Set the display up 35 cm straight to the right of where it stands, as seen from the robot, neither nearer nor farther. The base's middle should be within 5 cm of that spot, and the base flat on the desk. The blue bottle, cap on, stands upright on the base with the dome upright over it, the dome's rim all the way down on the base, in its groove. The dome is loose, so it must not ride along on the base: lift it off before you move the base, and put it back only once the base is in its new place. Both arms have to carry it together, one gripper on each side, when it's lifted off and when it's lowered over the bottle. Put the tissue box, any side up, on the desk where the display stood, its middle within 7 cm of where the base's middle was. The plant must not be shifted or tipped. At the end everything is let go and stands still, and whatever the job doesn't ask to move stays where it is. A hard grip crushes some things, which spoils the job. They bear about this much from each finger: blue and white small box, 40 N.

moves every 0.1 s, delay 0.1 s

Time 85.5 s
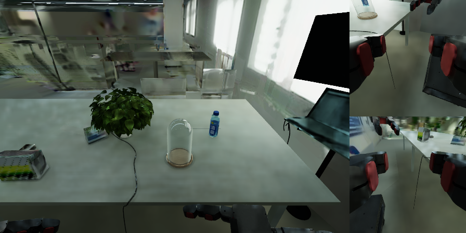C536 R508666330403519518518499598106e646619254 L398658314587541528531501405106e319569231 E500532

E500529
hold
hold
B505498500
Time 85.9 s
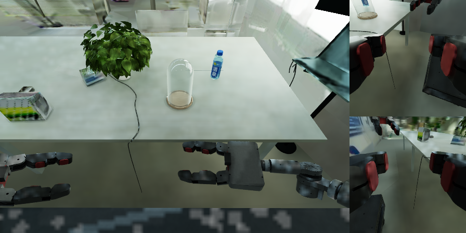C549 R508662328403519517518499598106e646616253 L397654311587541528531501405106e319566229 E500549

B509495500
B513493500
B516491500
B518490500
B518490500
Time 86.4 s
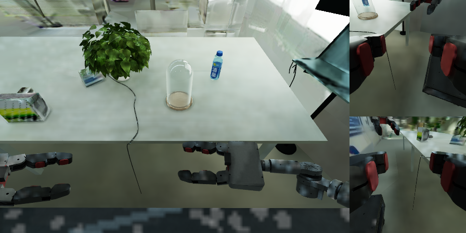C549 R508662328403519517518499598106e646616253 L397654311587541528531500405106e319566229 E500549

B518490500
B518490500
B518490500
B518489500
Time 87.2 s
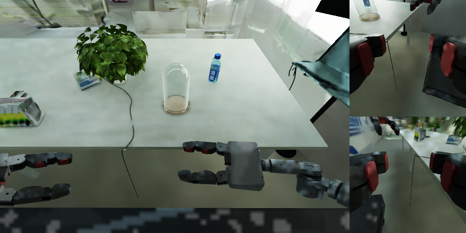C549 R508662328403519517518499598106e646616253 L397654311587541528531500405106e319566229 E500549

B517490500
B517490500
B518489500
B518489500
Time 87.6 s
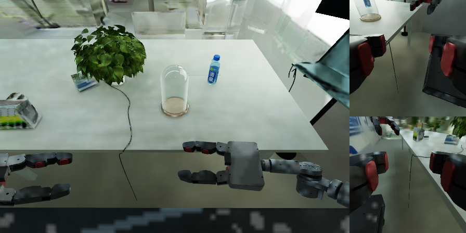C549 R508662328403519517518499598106e646616253 L397654311587541528531500405106e319566229 E500549

B518489500
B518490500
B518490500
B518490500
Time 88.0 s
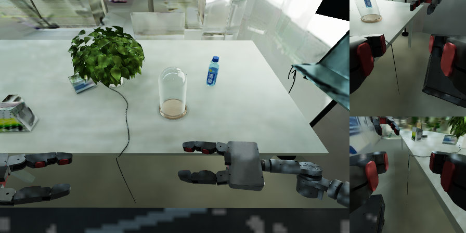C549 R508662328403519517518499598106e646616253 L397654311587541528531500405106e319566229 E500549

B518490500
B518489500
B518489500
B518489500
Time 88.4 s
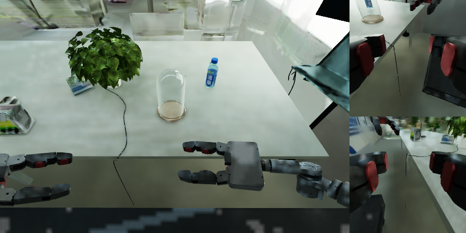C549 R508662328403519517518499598106e646616253 L397654311587541528531500405106e319566229 E500549

B518490500
B518490500
B518490500
B518490500
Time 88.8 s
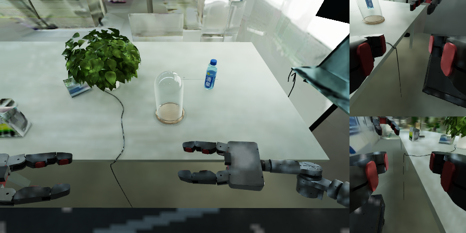C549 R508662328403519517518499598106e646616253 L397654311587541528531500405106e319566229 E500549

B517489500
B517489500
B517489500
B518490500
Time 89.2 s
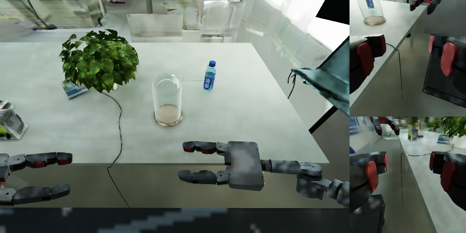C549 R508662328403519517518499598106e646616253 L397654311587541528531500405106e319566229 E500549

B518490500
B518490500
B518490500
B518489500
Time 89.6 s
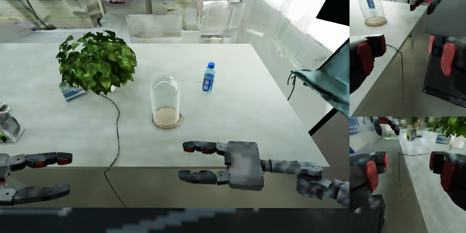C549 R508662328403519517518499598106e646616253 L397654311587541528531500405106e319566229 E500549

B518489500
B518489500
B518490500
B518490500
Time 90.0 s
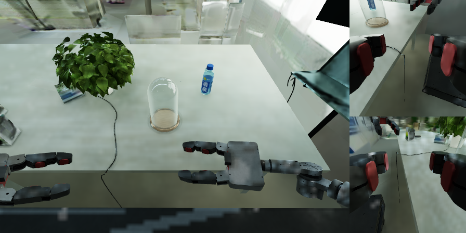C549 R508662328403519517518499598106e646616253 L397654311587541528531500405106e319566229 E500549

B518490500
B518490500
B518489500
B517489500
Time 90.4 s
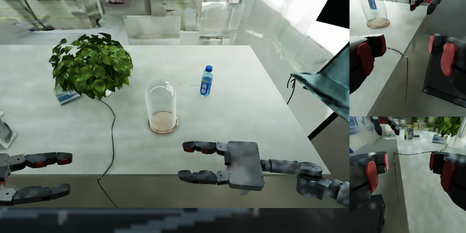C549 R508662328403519517518499598106e646616253 L397654311587541528531500405106e319566229 E500549

B517489500
B517490500
B518490500
B518490500
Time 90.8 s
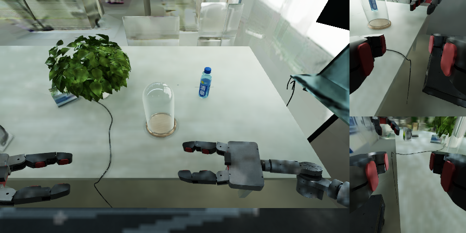C549 R508662328403519517518499598106e646616253 L397654311587541528531500405106e319566229 E500549

B518490500
B518489500
B518489500
B518489500
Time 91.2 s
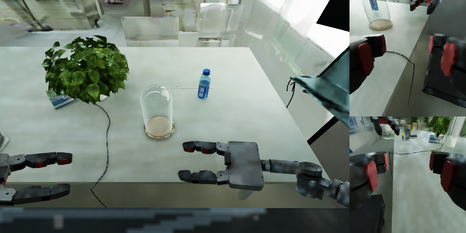C549 R508662328403519517518499598106e646616253 L397654311587541528531500405106e319566229 E500549

B518490500
B518490500
B518490500
B518490500
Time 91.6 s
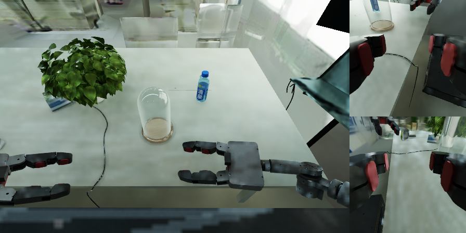C549 R508662328403519517518499598106e646616253 L397654311587541528531500405106e319566229 E500549

B518490500
B518489500
B518489500
B517489500
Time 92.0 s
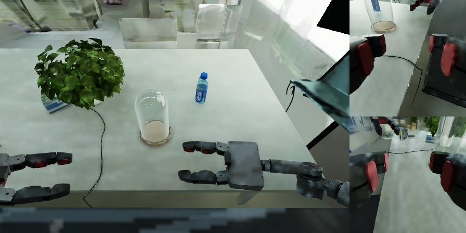C549 R508662328403519517518499598106e646616253 L397654311587541528531500405106e319566229 E500549

B517489500
B517490500
B518490500
B518490500
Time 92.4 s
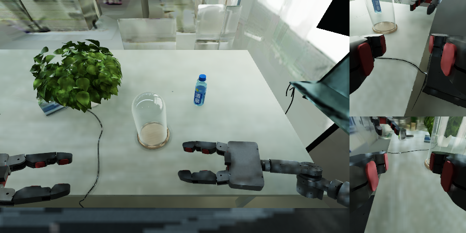C549 R508662328403519517518499598106e646616253 L397654311587541528531500405106e319566229 E500549

B518490500
B518490500
B518490500
B518489500
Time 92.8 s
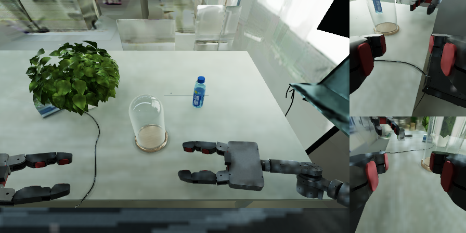C549 R508662328403519517518499598106e646616253 L397654311587541528531500405106e319566229 E500549

B518489500
B518489500
B518489500
B518490500
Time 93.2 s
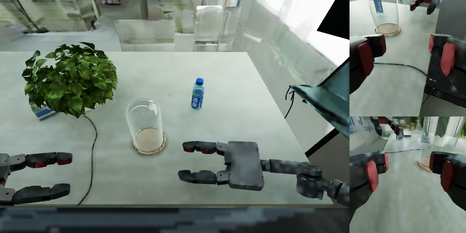C549 R508662328403519517518499598106e646616253 L397654311587541528531500405106e319566229 E500549

B518490500
B518490500
B517490500
B517490500
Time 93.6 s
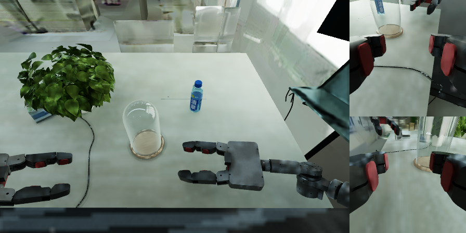C549 R508662328403519517518499598106e646616253 L397654311587541528531500405106e319566229 E500549

B517489500
B518489500
B518489500
B518490500
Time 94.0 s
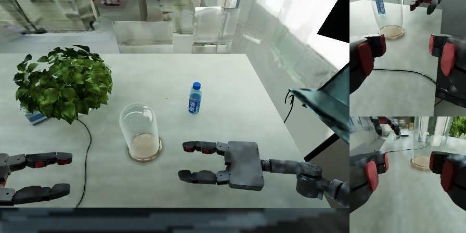C549 R508662328403519517518499598106e646616253 L397654311587541528531500405106e319566229 E500549

B518490500
B518490500
B518490500
B518489500
